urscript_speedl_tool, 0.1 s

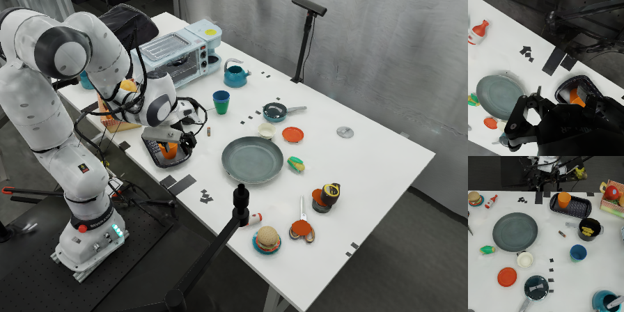R -204 985 925, 10 99 -3, -96 10 25, 88. Camera 1110, 0 74 68, 100 0 0

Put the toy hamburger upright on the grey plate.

speedl(in_tool([0.068, -0.122, 0.010, -0.05, -0.01, 0.19]), a=5)
rq_move(1)
